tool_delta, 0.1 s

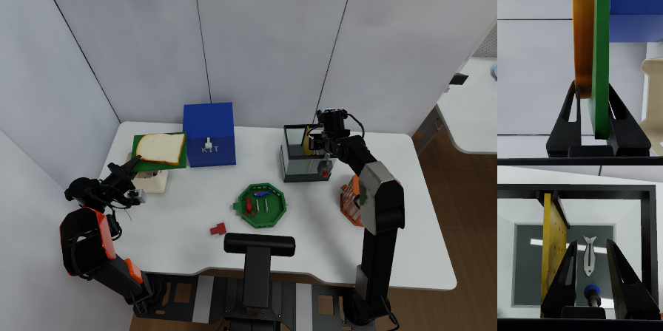R 246 790 629, -3 71 70, 100 -1 6, 28. L -320 728 498, 55 0 83, 1 100 0, 18. Camera 933, 0 84 55, 100 0 0

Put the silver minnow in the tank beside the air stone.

R502501501501501500501 L500500500500500500482
